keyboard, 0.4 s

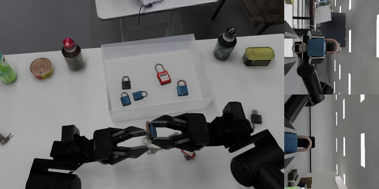R 35 636 247, -97 -23 -9, -9 0 100, 35. L 0 686 243, 97 -23 8, 9 1 -100, 34. Camera 870, 0 88 48, 100 0 0

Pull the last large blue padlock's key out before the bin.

R> j1 x12 L> d24 r8 w3 l2 x4
